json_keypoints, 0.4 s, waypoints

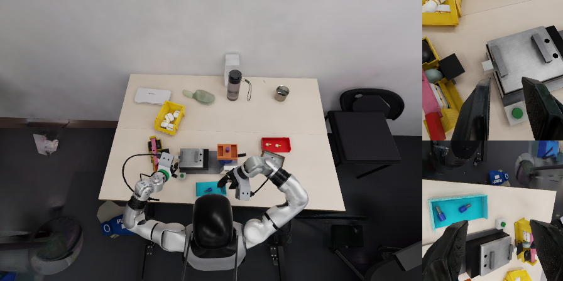R 175 -47 236, -27 57 -77, 0 80 60, 56. L 317 170 146, 71 -29 -64, -37 -93 0, 28. Camera 2 0 1058, 41 0 -91, -4 -100 -2
{"right": {"points": [207.1, -115.8, 328.6, 175.2, -77.3, 213.1, 174.8, -16.5, 258.3]}, "left": {"points": [231.6, 204.3, 222.8, 308.3, 147.8, 146.0, 325.9, 192.0, 145.8]}}

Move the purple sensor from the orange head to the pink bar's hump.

{"right": {"points": [207.0, -115.8, 328.8, 175.3, -77.7, 213.1, 174.9, -16.3, 258.6]}, "left": {"points": [271.1, 93.2, 250.4, 315.8, 3.7, 179.9, 352.5, 34.3, 180.4]}}
